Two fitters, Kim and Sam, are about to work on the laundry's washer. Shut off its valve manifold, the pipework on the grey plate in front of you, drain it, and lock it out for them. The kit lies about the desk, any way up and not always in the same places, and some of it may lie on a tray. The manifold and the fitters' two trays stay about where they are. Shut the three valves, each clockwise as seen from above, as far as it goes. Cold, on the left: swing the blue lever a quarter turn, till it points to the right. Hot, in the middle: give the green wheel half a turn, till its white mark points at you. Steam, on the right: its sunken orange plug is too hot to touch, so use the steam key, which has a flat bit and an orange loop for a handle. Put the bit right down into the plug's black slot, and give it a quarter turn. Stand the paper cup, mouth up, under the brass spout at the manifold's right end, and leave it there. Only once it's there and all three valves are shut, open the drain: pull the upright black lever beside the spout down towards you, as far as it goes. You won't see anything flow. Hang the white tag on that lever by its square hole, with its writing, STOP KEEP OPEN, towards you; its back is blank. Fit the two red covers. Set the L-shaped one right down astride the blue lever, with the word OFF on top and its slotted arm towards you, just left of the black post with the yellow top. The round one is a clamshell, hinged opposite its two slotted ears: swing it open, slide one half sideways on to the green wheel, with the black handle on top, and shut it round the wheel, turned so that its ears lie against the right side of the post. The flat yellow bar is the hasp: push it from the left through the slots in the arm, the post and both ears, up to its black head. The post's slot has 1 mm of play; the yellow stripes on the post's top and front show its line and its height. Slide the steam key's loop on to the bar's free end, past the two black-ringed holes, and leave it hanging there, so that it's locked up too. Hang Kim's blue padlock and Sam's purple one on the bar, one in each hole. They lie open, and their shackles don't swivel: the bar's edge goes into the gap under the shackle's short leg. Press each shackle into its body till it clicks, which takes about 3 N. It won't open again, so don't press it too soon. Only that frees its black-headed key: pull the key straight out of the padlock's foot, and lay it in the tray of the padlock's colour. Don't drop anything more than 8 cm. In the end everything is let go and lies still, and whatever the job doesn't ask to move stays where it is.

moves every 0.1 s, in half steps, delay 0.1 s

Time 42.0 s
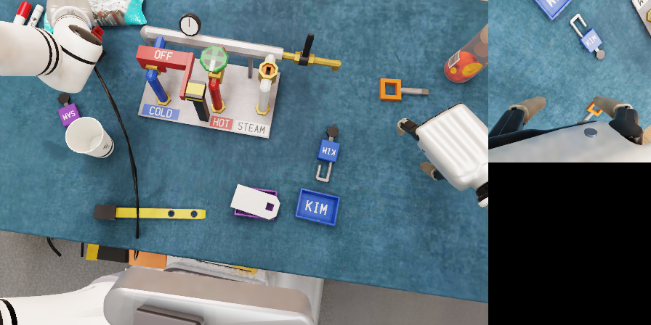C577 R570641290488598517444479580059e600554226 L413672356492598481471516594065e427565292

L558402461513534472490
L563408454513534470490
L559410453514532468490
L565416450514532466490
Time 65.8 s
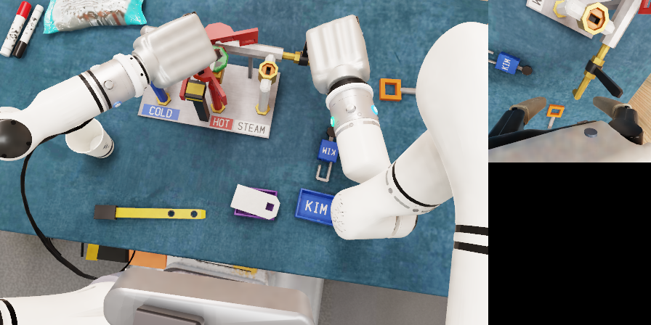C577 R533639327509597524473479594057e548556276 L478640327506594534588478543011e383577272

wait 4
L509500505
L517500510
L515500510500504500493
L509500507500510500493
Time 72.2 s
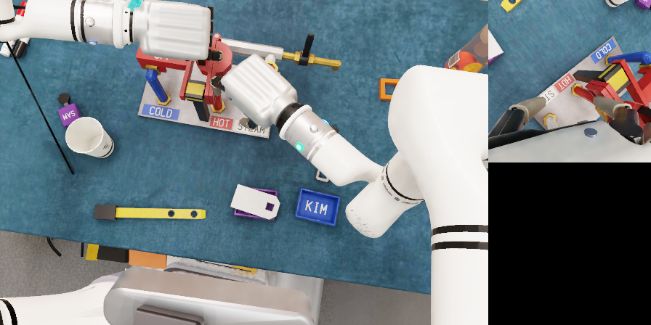C577 R493647310460591503434469569057e548568276 L480641332525594524596479483015e405568288

L500500500500500500505
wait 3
R496502500
R490502499
R488502497
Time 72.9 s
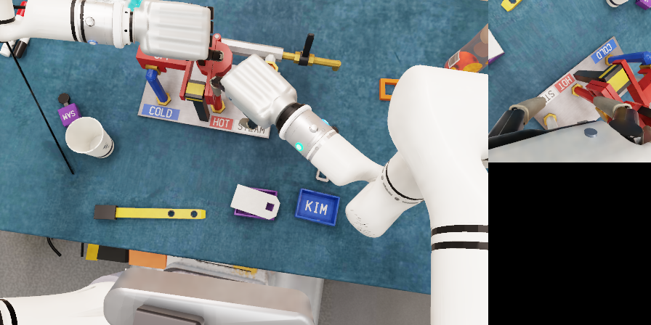C577 R493647310460592503434469569057e547568276 L480641332525594524596479483019e405568288

R492502497
R498502498
hold
hold
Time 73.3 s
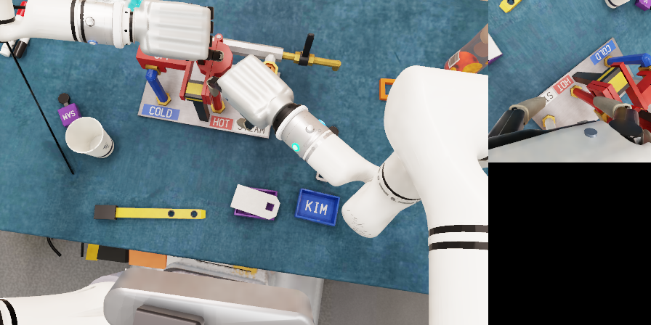C577 R492647310460592503434469569057e547568276 L480641332525594524596479483020e404568288

R508480497 L493478493500500500530
R518458498 L486454487500500500530
R551448490494502487500 L461464462489478491516
R580454479485504472500 L442490432476458483505
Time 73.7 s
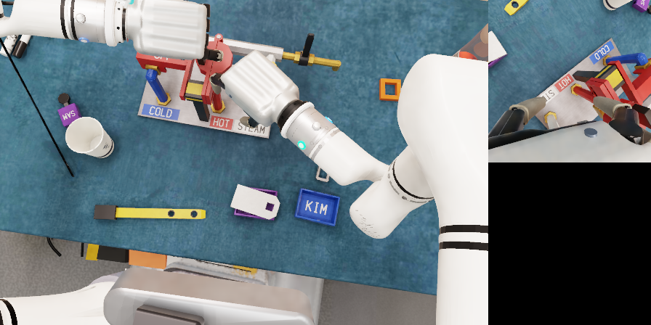C577 R495642309461592502434471569057e548562276 L479635328526594523596476485045e400564285

R600476498482520470500 L424520414465448480500
R609496517485536472500 L424528418463442478500
R613500503482522484500 L424544416462442482500
R611492481481502496500 L422554421462444484500
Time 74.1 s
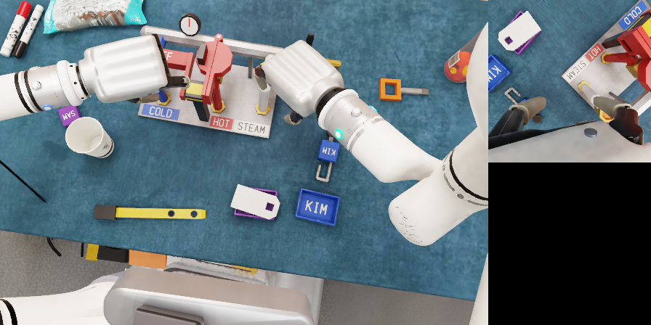C577 R514638309478597494441492581058e552543273 L465639311534593513590464526045e380564270

R617490466484488498500 L423562424464446486500
R610488457484480504500 L427568424464446486500
R611494455496484500500 L431568424466448486500
R611500455506488497500 L431570424466448486500
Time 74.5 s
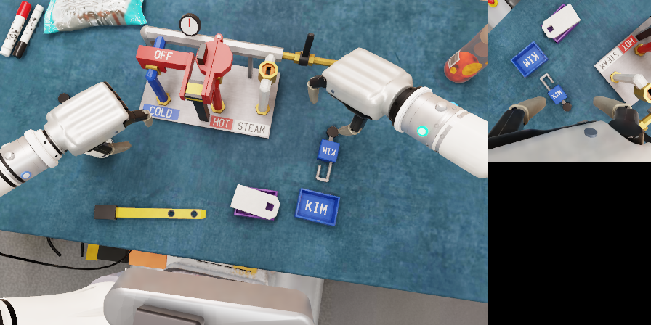C577 R537636302477595481436500577058e566538266 L449651296539592505568467566045e369573249

R606510455519502494500 L431568424470448485500
R608518461535512490500 L431570424472446485500
R602522462541520491500 L435570423474446483500
R599526466549524490500 L437570423476446483500
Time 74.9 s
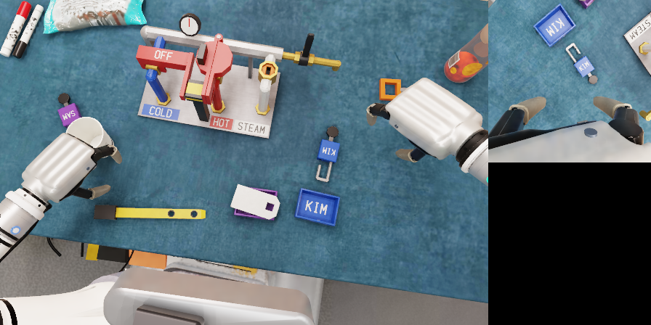C577 R560639294485599500437491577058e581547258 L434666280548588502534479592045e368583229

R554514482528516497500 L435570423478446484500
R511502495506506503500 L437570423478446484500
R497492506 L465542456487470491500
L492512487498492498500
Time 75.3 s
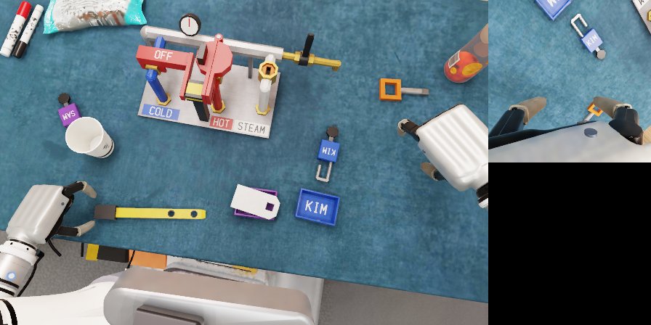C577 R570641290488598517444479580058e590558250 L421679265555583508498492600045e373591213

hold
hold
hold
hold
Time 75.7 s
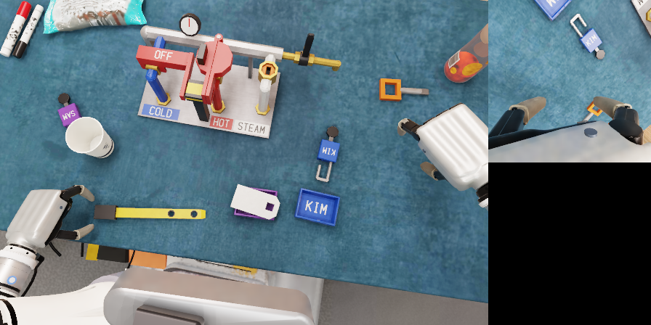C577 R570641290488598517444479580058e590558250 L421680265555583509496492600046e374592212

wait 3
L510508501
L521518504
L521522504
L513520505
L508516503
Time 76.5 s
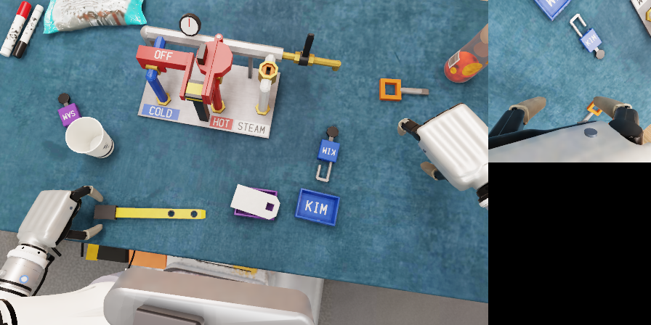C577 R570641290488598517444479580058e590558250 L424683265556583509496492600046e376596211

L508512503
L504506504
hold
hold
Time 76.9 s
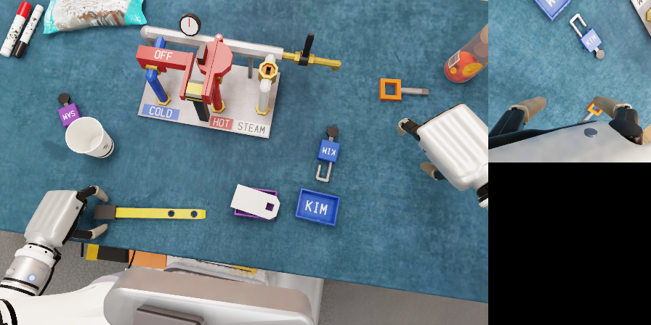C577 R570641290488598517444479580058e590558250 L426685265556583509496492600046e377598212

hold
hold
L498504500498500500460
L498506500500500500460
L498504500500500500476
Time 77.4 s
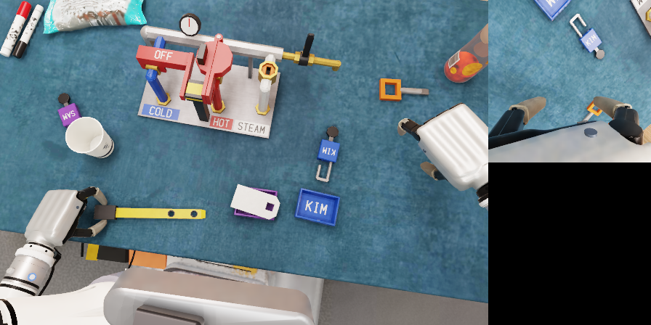C577 R570641290488598517444479580058e590558250 L425685266556583509496492600029e377598212

L500502500500500502476
L500502498498500502476
hold
L498502496
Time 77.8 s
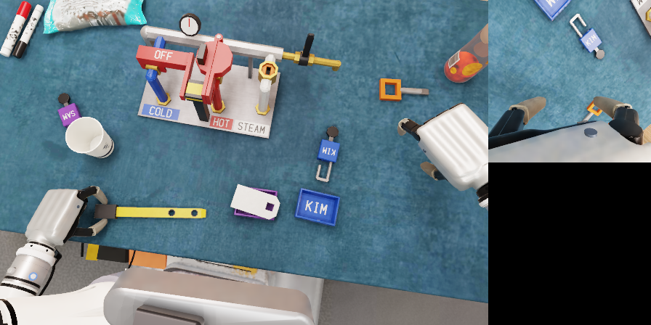C577 R570641290488598517444479580058e590558250 L426685266555583509496492600029e377598212

L498502498
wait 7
L498474500
L496448502
L482422534502502498490
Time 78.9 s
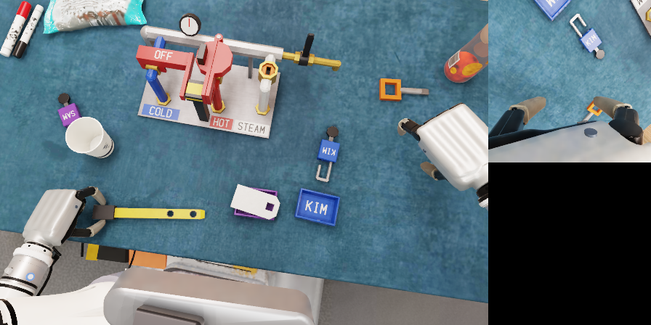C577 R570641290488598517444479580058e590558250 L425683266554584508496494600029e375594213

L467414562502506496490
L458414586504506498490
L460420591504508500490
L470428602504508500490
